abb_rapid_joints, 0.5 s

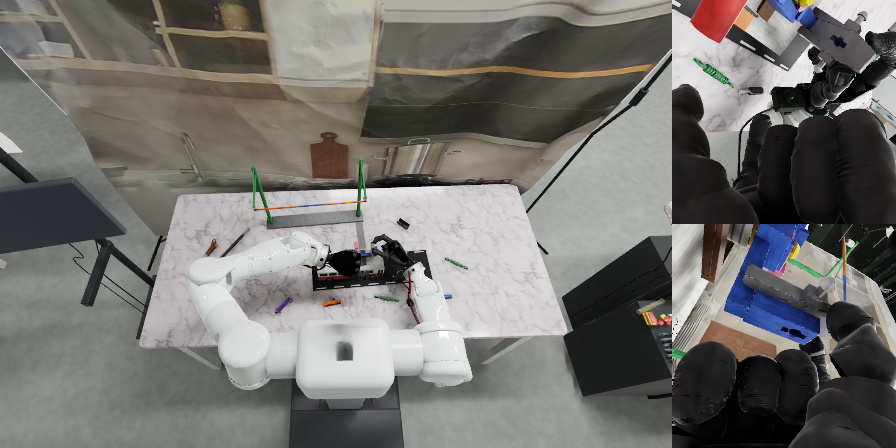R joints -90 -72 82 -72 6 -43 21, 449 -126 187, -5 92 40, -99 -9 7, 19, tips 5 -147 196, -5 -162 186, -12 -132 120, 20 -127 119, 24 -145 107. L joints 19 -52 11 -91 84 -21 39, 359 -58 162, -4 -30 -95, -5 -95 30, 48, tips -25 128 213, -16 181 199, -15 134 118, 3 130 110, 11 131 104. Camera -185 2 1382, 52 1 -85, -2 -100 -2
T_ROB_R: MoveAbsJ [-89.8,-71.7,82.1,-72.2,5.9,-43.0,20.7], vmax, fine, tool0;
T_ROB_R: g_MoveTo 19.3;
T_ROB_R: Set_thumb [5.4,-146.9,195.9];
T_ROB_R: Set_index [-5.5,-161.8,185.6];
T_ROB_R: Set_middle [-11.7,-132.1,120.2];
T_ROB_R: Set_ring [20.0,-127.1,119.3];
T_ROB_R: Set_little [24.1,-144.6,107.1];
T_ROB_L: MoveAbsJ [18.9,-52.2,11.4,-91.2,84.3,-21.3,38.7], vmax, fine, tool0;
T_ROB_L: g_MoveTo 48.1;
T_ROB_L: Set_thumb [-25.3,128.0,212.9];
T_ROB_L: Set_index [-15.9,180.6,199.1];
T_ROB_L: Set_middle [-14.8,134.4,118.0];
T_ROB_L: Set_ring [3.3,130.2,109.5];
T_ROB_L: Set_little [11.1,131.3,104.3];

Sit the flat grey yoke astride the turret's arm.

T_ROB_R: MoveAbsJ [-89.4,-71.8,82.0,-71.0,6.2,-43.9,21.1], vmax, fine, tool0;
T_ROB_R: g_MoveTo 0.0;
T_ROB_R: Set_thumb [5.2,-147.1,195.9];
T_ROB_R: Set_index [-5.5,-161.9,185.6];
T_ROB_R: Set_ring [20.0,-127.1,119.4];
T_ROB_L: g_MoveTo 50.1;
T_ROB_L: Set_thumb [-24.9,128.3,212.8];
T_ROB_L: Set_index [-15.6,180.3,199.0];
